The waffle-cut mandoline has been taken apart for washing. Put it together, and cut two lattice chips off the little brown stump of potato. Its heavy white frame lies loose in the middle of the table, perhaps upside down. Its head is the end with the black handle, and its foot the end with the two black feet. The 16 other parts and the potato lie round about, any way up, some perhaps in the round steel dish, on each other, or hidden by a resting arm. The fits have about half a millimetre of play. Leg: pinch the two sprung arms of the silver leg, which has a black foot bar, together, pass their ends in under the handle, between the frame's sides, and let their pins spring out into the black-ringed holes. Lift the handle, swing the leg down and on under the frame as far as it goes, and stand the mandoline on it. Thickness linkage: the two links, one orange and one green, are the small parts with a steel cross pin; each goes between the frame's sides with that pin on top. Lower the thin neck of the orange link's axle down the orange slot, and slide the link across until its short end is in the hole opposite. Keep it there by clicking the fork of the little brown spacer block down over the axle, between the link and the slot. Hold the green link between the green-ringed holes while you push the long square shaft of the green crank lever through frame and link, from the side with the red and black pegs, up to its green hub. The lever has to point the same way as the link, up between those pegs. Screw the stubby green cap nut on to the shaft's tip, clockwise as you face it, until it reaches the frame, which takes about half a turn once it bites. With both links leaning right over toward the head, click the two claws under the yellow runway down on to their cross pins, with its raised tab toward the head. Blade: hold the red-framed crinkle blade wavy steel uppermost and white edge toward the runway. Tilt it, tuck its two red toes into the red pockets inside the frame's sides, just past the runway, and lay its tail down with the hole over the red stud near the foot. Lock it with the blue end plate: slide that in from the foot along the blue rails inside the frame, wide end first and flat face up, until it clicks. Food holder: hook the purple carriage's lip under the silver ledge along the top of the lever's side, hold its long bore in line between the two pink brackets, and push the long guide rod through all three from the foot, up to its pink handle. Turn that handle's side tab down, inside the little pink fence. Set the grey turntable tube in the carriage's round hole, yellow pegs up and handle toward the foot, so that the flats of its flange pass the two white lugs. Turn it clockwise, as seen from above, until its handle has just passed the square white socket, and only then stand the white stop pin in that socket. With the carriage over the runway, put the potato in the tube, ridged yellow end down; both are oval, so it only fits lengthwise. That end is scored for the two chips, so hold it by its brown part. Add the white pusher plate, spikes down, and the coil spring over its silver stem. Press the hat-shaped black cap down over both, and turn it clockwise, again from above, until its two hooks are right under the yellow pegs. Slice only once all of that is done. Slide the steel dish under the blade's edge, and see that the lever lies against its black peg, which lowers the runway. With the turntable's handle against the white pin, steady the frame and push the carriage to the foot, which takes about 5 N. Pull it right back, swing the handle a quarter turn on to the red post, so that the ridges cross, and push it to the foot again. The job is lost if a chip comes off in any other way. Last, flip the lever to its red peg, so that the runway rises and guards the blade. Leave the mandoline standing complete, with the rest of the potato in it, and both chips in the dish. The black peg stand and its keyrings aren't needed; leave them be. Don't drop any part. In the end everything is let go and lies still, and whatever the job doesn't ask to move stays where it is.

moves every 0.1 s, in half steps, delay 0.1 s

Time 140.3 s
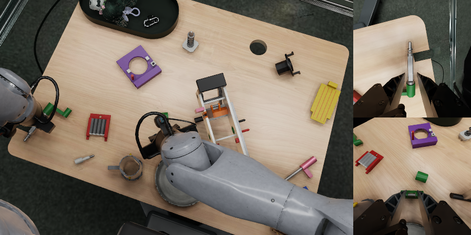C573 R490728308477586545590501544024e569645242 L411732319495599511418490556012e402593292

R499504494500500498509 L500500500500500500488
R499502494 L500500500500500500489
R498502492 L500500500500500500489
R499504494 L500500500500500500489
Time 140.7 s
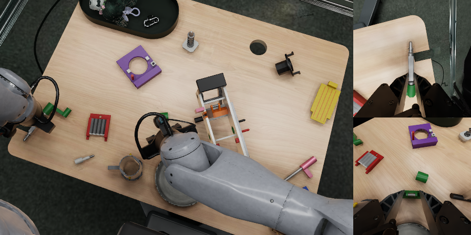C573 R490728308477586545590501544033e569645242 L411732319495599511418490556012e402593292

R499504494
R501504494
R499504494
R499504494
R501504494
R501502494
R499502494
R499504494
R501504494
R501504494
R499502494
R499502494
R501504494
R501504494
R499502494
R502492489 L500486500
R506482482 L500470500
R508478482 L513450501500500498490
R508478482 L525438503497502497490
